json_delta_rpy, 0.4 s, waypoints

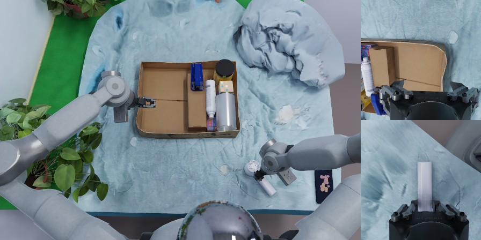R 302 -264 26, 0 0 -100, -59 81 0, 30. L 530 209 196, 25 -20 -95, 0 98 -21, 100. Camera 4 60 1302, 40 0 -92, 1 -100 0

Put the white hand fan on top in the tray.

{"right": {"position": {"x": -0.6, "y": -0.7, "z": 11.7}, "rotation": {"roll": 0.1, "pitch": -0.1, "yaw": -0.3}, "grip": 0.08}, "left": {"position": {"x": -1.5, "y": -1.3, "z": -0.3}, "rotation": {"roll": 0.1, "pitch": 0.0, "yaw": -0.3}, "grip": 1.00}}
